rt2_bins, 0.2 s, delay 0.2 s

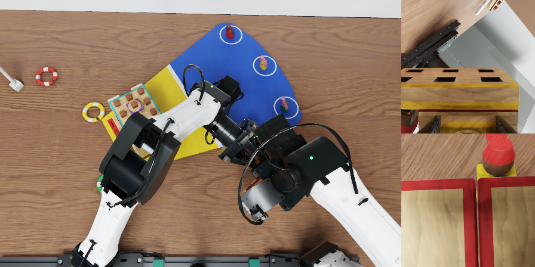R 178 -141 145, 6 4 -100, 75 65 7, 63. L 240 -127 118, -59 -76 -27, 42 -57 71, 31. Camera 15 40 893, 36 -3 -93, 0 -100 3

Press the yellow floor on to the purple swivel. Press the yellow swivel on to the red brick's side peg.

0 130 130 130 131 125 128 108 124 126 128 128 131 125 189
